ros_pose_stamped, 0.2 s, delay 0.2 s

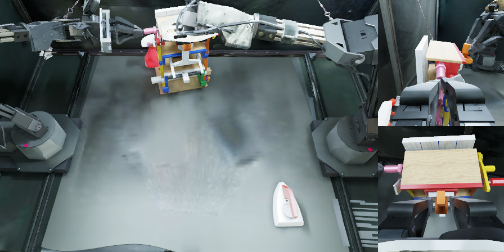R 189 24 289, 65 18 -74, 22 -97 -4, 23. L 236 162 269, 18 -97 -14, -98 -19 6, 0. Camera -428 0 810, 54 2 -84, 2 -100 -1
right_pose: {position: {x: 0.1895, y: 0.0241, z: 0.2894}, orientation: {x: -0.927, y: -0.096, z: -0.359, w: 0.059}}
right_gripper: {position: 0.0229}
left_pose: {position: {x: 0.2358, y: 0.1620, z: 0.2688}, orientation: {x: 0.597, y: -0.465, z: 0.491, w: 0.432}}
left_gripper: {position: 0.0000}

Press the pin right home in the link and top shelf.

right_pose: {position: {x: 0.1780, y: 0.0204, z: 0.3027}, orientation: {x: -0.926, y: -0.096, z: -0.359, w: 0.058}}
right_gripper: {position: 0.0389}
left_pose: {position: {x: 0.2295, y: 0.1798, z: 0.2696}, orientation: {x: 0.595, y: -0.467, z: 0.496, w: 0.427}}
left_gripper: {position: 0.0411}
